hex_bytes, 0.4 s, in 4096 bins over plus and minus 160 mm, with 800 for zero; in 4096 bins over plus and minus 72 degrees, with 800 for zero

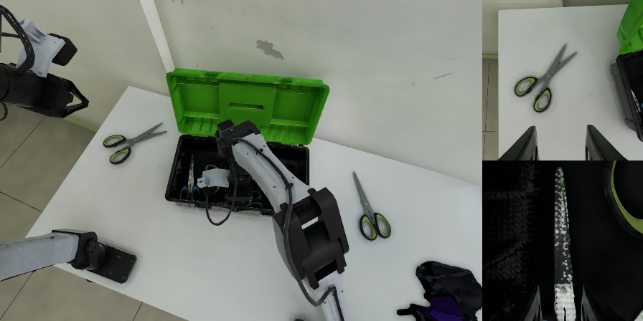R -17 690 196, -13 94 -31, -5 30 95, 30. L -329 402 317, 15 87 47, 94 1 -34, 33. Camera 718, 0 91 42, 100 0 0

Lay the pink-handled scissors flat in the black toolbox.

62092662268B8A3A3EB20800800800800800800AA0
